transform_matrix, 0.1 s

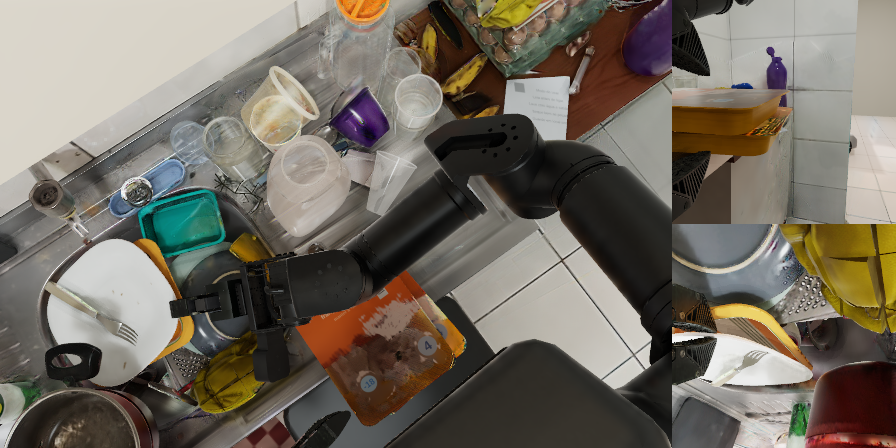R 396 226 37, 38 71 -60, 17 58 79, 4. L 112 86 78, 15 -97 -20, -5 20 -98, 70. Camera 217 30 970, 15 -11 -98, -57 -82 0
right matrix: -0.910 0.169 0.379 0.396 0.402 0.583 0.706 0.226 -0.102 0.794 -0.599 0.037; gripper: 0.004
left matrix: -0.988 -0.045 0.150 0.112 -0.156 0.198 -0.968 0.086 0.014 -0.979 -0.203 0.078; gripper: 0.070

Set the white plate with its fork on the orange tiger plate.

right matrix: -0.909 0.162 0.384 0.396 0.402 0.583 0.706 0.226 -0.109 0.796 -0.595 0.037; gripper: 0.014
left matrix: -0.988 -0.045 0.150 0.112 -0.156 0.199 -0.968 0.086 0.014 -0.979 -0.203 0.078
